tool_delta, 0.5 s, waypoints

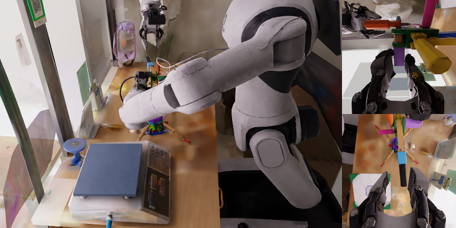R -81 487 1161, 3 84 -54, -99 -5 -14, 40. L -107 547 1026, 4 1 100, -2 100 -1, 19. Camera 825, 0 58 82, 100 0 0

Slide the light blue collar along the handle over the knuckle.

R501507529505466496501 L500500500500500500485
